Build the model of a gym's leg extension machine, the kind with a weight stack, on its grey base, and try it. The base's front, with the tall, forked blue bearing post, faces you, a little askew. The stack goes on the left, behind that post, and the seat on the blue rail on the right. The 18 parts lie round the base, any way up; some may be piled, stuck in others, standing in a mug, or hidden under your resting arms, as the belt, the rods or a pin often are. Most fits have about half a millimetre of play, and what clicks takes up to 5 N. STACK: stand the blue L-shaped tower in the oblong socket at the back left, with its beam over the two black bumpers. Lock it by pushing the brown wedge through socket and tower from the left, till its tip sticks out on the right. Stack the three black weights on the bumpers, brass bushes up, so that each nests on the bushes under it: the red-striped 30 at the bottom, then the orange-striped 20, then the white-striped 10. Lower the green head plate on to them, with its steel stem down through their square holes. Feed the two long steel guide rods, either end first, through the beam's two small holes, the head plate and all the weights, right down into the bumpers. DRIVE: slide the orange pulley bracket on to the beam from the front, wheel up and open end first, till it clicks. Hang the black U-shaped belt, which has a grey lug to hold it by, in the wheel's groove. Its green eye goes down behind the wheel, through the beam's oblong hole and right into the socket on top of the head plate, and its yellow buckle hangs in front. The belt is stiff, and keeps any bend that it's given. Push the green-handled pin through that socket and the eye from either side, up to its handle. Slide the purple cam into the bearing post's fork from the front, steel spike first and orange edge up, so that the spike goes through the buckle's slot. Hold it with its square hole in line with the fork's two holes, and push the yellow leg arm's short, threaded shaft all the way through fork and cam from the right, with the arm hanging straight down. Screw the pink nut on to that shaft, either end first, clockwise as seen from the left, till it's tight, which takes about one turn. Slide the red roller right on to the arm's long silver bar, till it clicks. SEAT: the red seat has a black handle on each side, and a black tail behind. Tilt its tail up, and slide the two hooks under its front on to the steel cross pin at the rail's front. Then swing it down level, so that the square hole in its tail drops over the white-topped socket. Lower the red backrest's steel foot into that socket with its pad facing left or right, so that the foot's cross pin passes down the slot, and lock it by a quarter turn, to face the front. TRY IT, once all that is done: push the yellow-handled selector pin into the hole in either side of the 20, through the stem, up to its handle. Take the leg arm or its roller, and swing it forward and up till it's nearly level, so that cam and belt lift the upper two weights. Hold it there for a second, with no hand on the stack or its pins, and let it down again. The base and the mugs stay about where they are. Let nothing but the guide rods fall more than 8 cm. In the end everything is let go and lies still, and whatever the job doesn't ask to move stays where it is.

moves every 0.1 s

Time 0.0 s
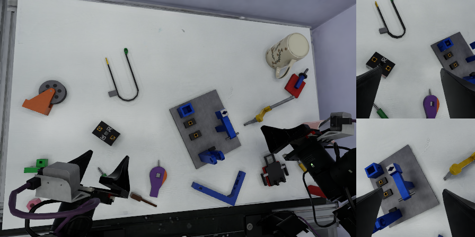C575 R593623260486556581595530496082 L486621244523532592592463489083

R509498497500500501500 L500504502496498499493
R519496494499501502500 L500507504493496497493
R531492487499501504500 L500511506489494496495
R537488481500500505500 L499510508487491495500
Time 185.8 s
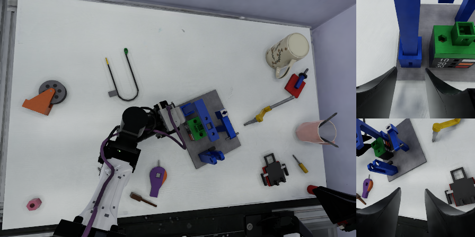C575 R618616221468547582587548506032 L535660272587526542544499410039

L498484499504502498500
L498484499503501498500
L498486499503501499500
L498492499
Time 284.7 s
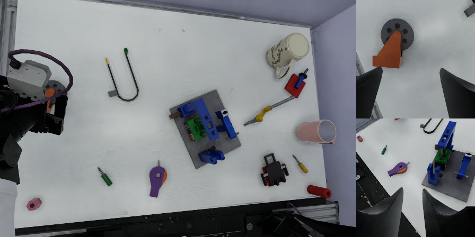C575 R583600208422524558562516577026 L445647274515576564596504473081

R502489475503487501500 L472521497490506502500
R500489479503489501500 L473519496491505501500
R499488484503491502500 L481513495493505500500
R499487488504493502500 L487510495494505499500
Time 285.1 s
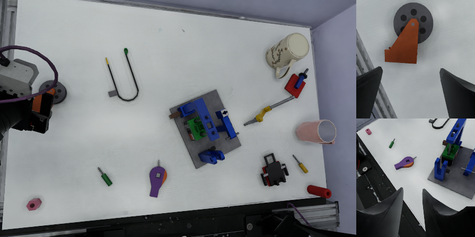C575 R584601203418525552557517581026 L436654274514581557596504471081

R498486492505494502500 L491507496495505499500
R497486494505495502500 L491507496495505498500
R498485495505495502500 L492507496496504498500
R498485496505496502500 L494506495496503497500
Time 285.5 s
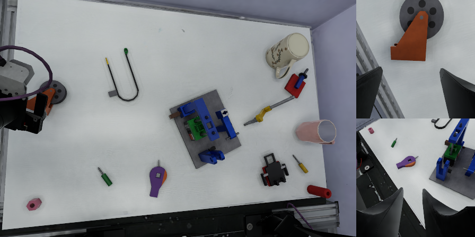C575 R584600202417524551555516582026 L432657273514584553595503469081

R498486496505497502500 L498502496497503497500
R497492498503497501500 L499501497498503497500
R498496500 L499501497498503497500
R500497505 L498502497497503497500
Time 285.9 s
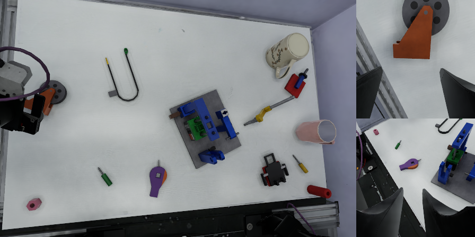C575 R584598201416522549552515584026 L430659272515585551595503468081

R500497504 L498503497497503497500
R498498501 L500501497498503497500
R498499501 L503499496498502497500
R498499501 L504497497499502497500
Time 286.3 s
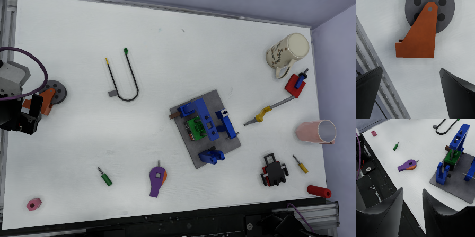C575 R584597201416521550553514584026 L429660272515586550594502467081

R498499501 L505497498499502497500
L504497498499502497500
L504496498499502497500
R501501502 L504497498500501497500
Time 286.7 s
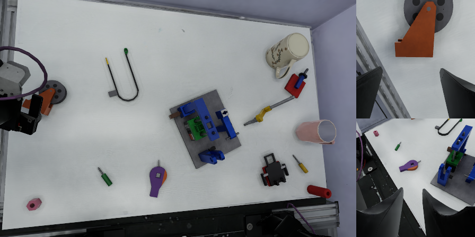C575 R583597201415521548551514585026 L429660272516586549594502466081

R502501502 L504499498
R502501501 L503500498
L502500499
hold
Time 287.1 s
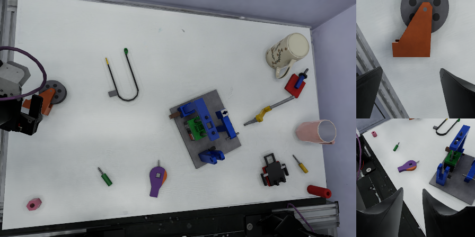C575 R584597201416521549553514584026 L430659272518585549594500466081

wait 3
L502506503
L503513507
L504518510
L505522512499500500500
L505521510
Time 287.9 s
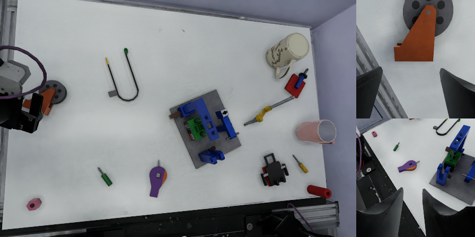C575 R584597201416521549552514584026 L429662273518585549594499466081

L506519508
L506515509
L506514509
L506514507
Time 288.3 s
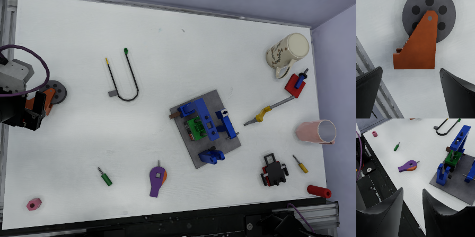C575 R584597201415521549552514584026 L430665275519585549594499466081

L506515506
L506516505
L506515504
L506514503
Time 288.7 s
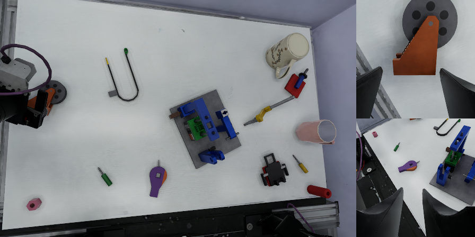C575 R584597201415521549552514584026 L430666277519585549594499466081

L505512502
L505510501
L505510500
L505510500
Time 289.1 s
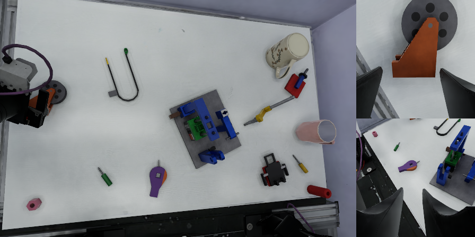C575 R584597201415521549552514584026 L430667277519585550594499466081

L504509500
L501505501
L498502500
L498500500
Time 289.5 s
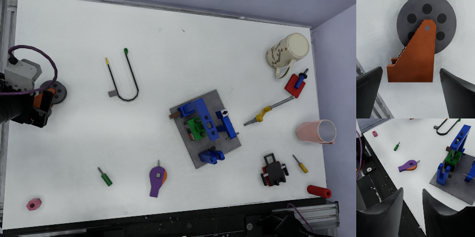C575 R584597201415521549552514584026 L431669277518586548594499466081

hold
hold
hold
hold
L500499499500500500460
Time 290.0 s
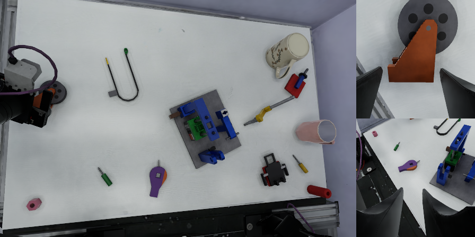C575 R584597201415521549552514584026 L431669277518586548594500466076

L500500499500500500460
L500499499500500500460
L500499499500500500460
L500499499500500500460
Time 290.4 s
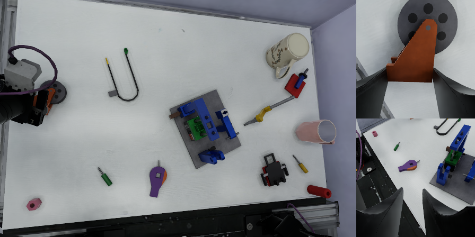C575 R584597201415521549552514584026 L431669277518586548594500466061

L500499499500500500460
hold
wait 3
R495498508498502501526 L500491500
R490495516495504501526 L500482500
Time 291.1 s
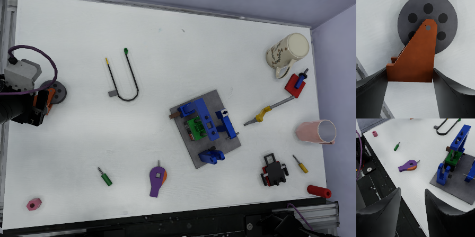C575 R584597201415522549552515584042 L431669277518586548594500466061

R482492528492508502519 L503474501501500500490
R475489540490511502500 L506467503502500499490
R474484542492513504500 L506463507504500499490
R475480544494515506500 L515459517510501497490
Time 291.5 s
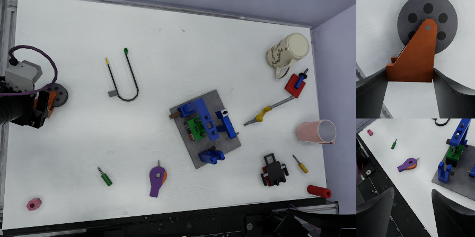C575 R577600210420532551558524578052 L433668275519587545594496467061

R475477543496516508500 L524457527515503496490
R475475542497516509500 L532457533518504494490
R472478543497516509500 L539458536521505491490
R470482544497516509500 L542460535522505489490
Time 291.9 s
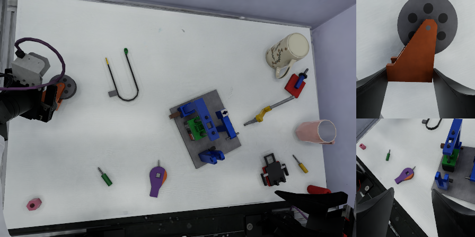C575 R569599221426535558567531567052 L441663281524582552593495464061

R471483542497516509500 L541463532521505488490
R470484542498516509500 L543462530521507487490
R469484541499516510500 L545459530522508487490
R469484539499515510500 L545458527522508487490
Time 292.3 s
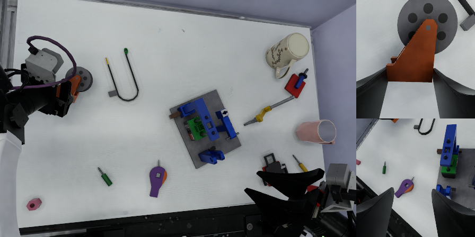C575 R560602232434539564575537555052 L453660286535573559591490459061

R468487539499516510500 L547456524522509487490
R468489539500516510500 L547454523522510486490
R469488537501516511500 L546454521522510487490
R468491536501516511500 L547453517521511486490
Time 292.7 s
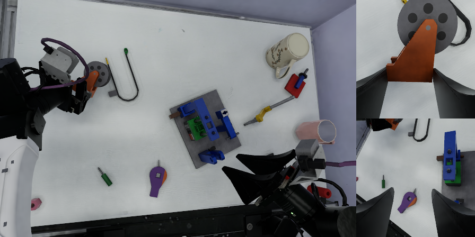C575 R550606241441542569580541543052 L465655289546561564587485452061

R467493536501516511500 L548452513521512486490
R467494535501516511500 L547451511520513486490
R468498534501516511500 L547450507520514486490
R468500533502516511500 L547449504519515486490
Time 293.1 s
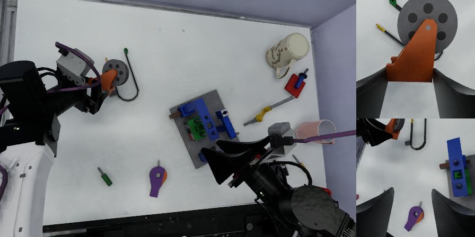C575 R541612250449543574583545531052 L478650290558549565580480443061

R469499531502515511500 L545451501518514487490
R471499528503514511500 L546451497518516487490
R474497525503514510500 L547451493518517487490
R478495522504512510500 L544452491517516487490
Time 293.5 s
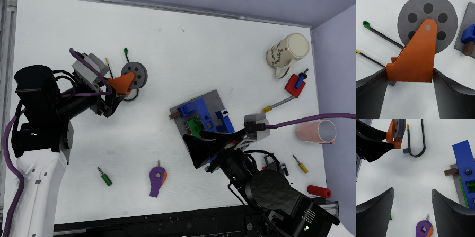C575 R533619256455544578585549521052 L490644288570537561571477433061

R481491518504511509500 L543452487517517487490
R484490515505509508500 L543452483516518487490
R487488513505508507500 L539454483516517488490
R490486510505506506500 L539455478516518489490
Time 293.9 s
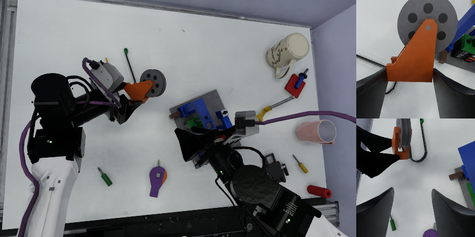C575 R530621259459542581584552516052 L502639283581525553559475423061

R493485508504505506500 L538456476515519489490
R494484507504504505500 L535458475514518490490
R494484506504503505500 L525463483513514493490
R495485506504503504500 L520466483512512494490
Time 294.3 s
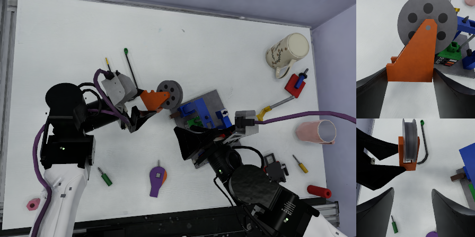C575 R529620260459541581584553515052 L511634277589515543546475415061

R495487505504503504500 L516470484511511495490
R495489504503502503500 L516472483510511495490
R497493502502501502500 L516473484510511495490
R499497502 L514474487510509496490
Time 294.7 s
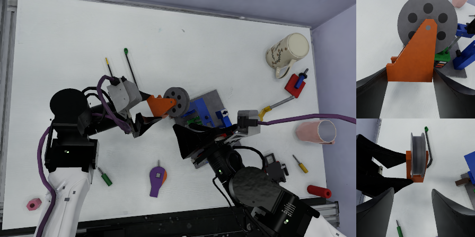C575 R528617261459537583582555515052 L515631273592511537539475411061

L511476489509508497490
L510477490509507497490
L509477490509507497490
L509479490509506497490
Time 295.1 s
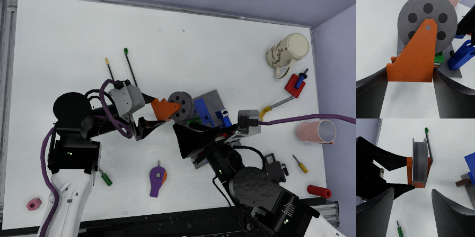C575 R528617261460537584582555515052 L517630270594509533534476409061

L509479490508506497490
L507479492508505498490
L505480494508505498490
L503481496508504499490
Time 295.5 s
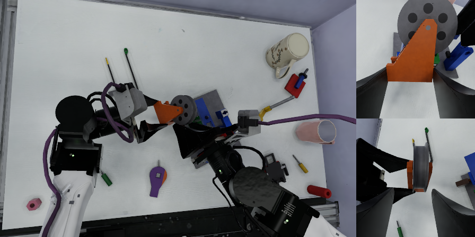C575 R528617261460537584582555515052 L518629269595507531531476408061

L503482497508503499490
L503483498507502499490
L503483498507502499490
L502484499507502499490
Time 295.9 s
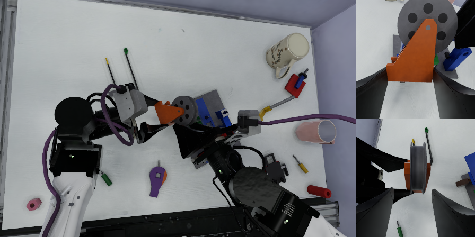C575 R528617261460537584582555515052 L518627268595506530530479407061

L502488499505502499490
L501493501
L501497502
L500498503
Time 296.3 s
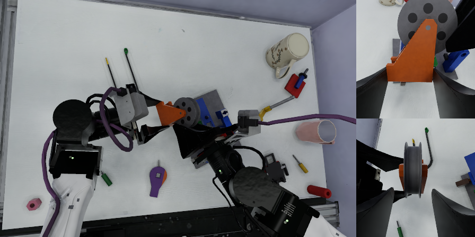C575 R528617261460537584582555515052 L519625267596504528528482406061

L500498503
L500499503
L500499503
L500499503
L500500502
L500501502
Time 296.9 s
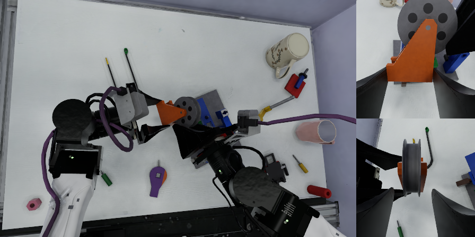C575 R528617261459537583582555515052 L519624268596504528528483406061

L500502501
L500502501
L500502501
R498503506501501499500 L500502501
R496505513503502499500 L500502501
R494507518503502499500 L500502501
R493504520504502500500 L500502501
